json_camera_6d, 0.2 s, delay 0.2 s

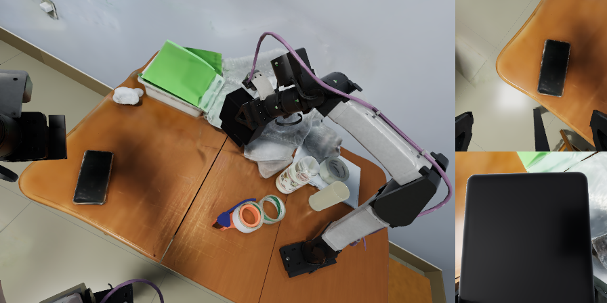R 56 -107 666, -59 6 80, 70 -46 55, 67. L -335 -15 391, -39 6 92, 92 -6 39, 90. Camera 711, 32 -49 -81
{"right": {"position": [0.056, -0.107, 0.666], "rotation": [-0.403, -0.885, -0.232, 0.698, -0.462, 0.547], "gripper": 0.067}, "left": {"position": [-0.335, -0.015, 0.391], "rotation": [-0.077, -0.997, 0.032, 0.919, -0.058, 0.390], "gripper": 0.090}}

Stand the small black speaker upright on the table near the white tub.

{"right": {"position": [-0.052, -0.133, 0.635], "rotation": [-0.528, -0.637, -0.561, 0.319, -0.761, 0.564], "gripper": 0.045}, "left": {"position": [-0.335, -0.015, 0.391], "rotation": [-0.077, -0.997, 0.032, 0.919, -0.058, 0.390], "gripper": 0.090}}
